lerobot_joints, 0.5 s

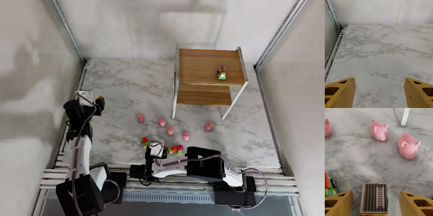R joints 88 128 79 -44 61 94, 164 62 37, 87 -8 -49, -9 -100 1, 48. L joints 22 56 31 2 20 9, 336 369 212, 93 -2 -36, -2 -100 0, 49. Camera -127 47 978, 48 0 -88, 3 -100 2
{"right_j1.pos": 88.3, "right_j2.pos": 128.0, "right_j3.pos": 78.5, "right_j4.pos": -44.3, "right_j5.pos": 60.8, "right_j6.pos": 93.8, "right_grip.pos": 51, "left_j1.pos": 22.0, "left_j2.pos": 56.5, "left_j3.pos": 31.5, "left_j4.pos": 2.3, "left_j5.pos": 20.1, "left_j6.pos": 9.4, "left_grip.pos": 53}

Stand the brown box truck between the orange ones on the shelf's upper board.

{"right_j1.pos": 87.9, "right_j2.pos": 128.1, "right_j3.pos": 78.0, "right_j4.pos": -42.4, "right_j5.pos": 59.5, "right_j6.pos": 92.9, "right_grip.pos": 16, "left_j1.pos": 22.0, "left_j2.pos": 56.5, "left_j3.pos": 31.5, "left_j4.pos": 2.3, "left_j5.pos": 20.1, "left_j6.pos": 9.4, "left_grip.pos": 54}
